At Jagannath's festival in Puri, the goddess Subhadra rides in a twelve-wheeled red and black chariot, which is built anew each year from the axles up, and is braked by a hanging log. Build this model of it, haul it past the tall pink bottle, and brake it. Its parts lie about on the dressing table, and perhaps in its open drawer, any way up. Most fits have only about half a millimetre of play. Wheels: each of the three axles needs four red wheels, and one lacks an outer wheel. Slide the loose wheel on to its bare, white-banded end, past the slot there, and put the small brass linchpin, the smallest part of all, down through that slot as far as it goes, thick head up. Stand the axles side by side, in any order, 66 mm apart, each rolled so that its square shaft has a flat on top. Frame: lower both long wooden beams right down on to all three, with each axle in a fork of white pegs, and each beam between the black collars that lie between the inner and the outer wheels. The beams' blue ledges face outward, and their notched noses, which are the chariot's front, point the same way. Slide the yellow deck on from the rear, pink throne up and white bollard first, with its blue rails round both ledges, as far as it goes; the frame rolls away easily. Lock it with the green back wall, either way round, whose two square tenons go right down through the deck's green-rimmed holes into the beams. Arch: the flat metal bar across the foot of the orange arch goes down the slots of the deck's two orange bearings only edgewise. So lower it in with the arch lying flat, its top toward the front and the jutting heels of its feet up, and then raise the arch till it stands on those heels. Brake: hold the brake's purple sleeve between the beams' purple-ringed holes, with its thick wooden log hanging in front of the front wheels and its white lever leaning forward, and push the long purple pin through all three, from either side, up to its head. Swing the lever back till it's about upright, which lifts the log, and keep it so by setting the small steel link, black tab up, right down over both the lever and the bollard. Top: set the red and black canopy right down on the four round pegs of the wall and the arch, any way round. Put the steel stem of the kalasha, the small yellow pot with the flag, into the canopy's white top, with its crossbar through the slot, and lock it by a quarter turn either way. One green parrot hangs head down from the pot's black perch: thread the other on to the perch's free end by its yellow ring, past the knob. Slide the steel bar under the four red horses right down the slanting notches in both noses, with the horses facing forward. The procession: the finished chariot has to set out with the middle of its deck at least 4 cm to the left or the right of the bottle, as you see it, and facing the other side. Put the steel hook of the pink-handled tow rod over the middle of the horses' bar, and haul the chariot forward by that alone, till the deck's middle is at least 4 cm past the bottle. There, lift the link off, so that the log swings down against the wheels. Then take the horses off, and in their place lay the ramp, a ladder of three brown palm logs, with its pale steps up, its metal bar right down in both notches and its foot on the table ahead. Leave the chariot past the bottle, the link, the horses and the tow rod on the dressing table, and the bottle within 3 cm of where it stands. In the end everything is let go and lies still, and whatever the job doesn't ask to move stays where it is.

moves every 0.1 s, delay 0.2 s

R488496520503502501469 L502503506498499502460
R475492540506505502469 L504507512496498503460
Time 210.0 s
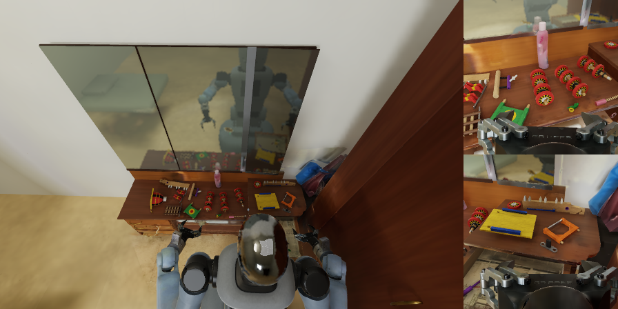C549 R600787355481555581597500522104e585752210 L438788361525556579595503468103e441753215

R465487551509505503477e506529526 L509506517496498503460e474505515
R465487551509505504494e511527529 L509506517496498503460e461497516
R464492549507504503500 L511507515496499503461
R465494550506505503500 L510507514496499504473
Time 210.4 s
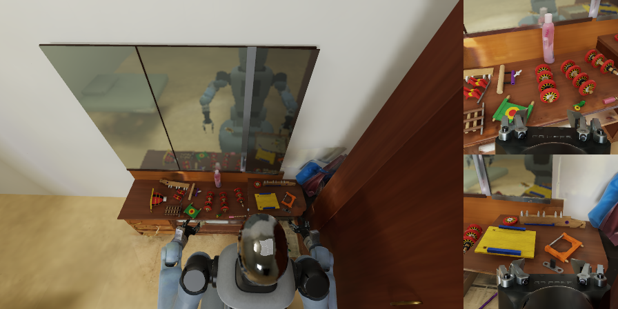C549 R592785371487548587599501515074e584761218 L438791366519561577596505472056e432754220

R466499550503506503500e498535548 L510511511494499505488e422458537
R466504550501506502500e507531553 L510511511494499504500e435466545
R470506539499504501500 L510511511495500504500
R476508529498503501500 L508510513495499504500
